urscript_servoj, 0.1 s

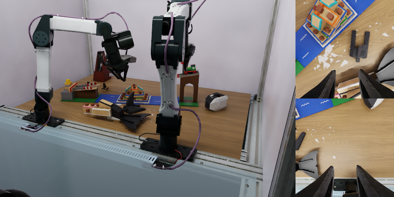R joints 9 76 88 -89 2 8, 238 -270 248, 24 1 -97, 1 -100 0, 31. L joints -56 98 91 -68 -14 -31, 238 23 169, 34 -7 -94, -39 -92 -7, 33. Camera -722 -550 503, 85 38 -37, 41 -91 0
servoj([0.1637, 1.3228, 1.5443, -1.5479, 0.0265, 0.1442]) # right
rq_move(165) # right
servoj([-0.9840, 1.7135, 1.5828, -1.1881, -0.2517, -0.5372]) # left
rq_move(160) # left

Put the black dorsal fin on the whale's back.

servoj([0.1625, 1.3270, 1.5676, -1.5284, 0.0044, 0.1217]) # right
rq_move(163) # right
servoj([-1.0134, 1.8028, 1.5453, -1.0858, -0.1298, -0.4674]) # left
rq_move(162) # left
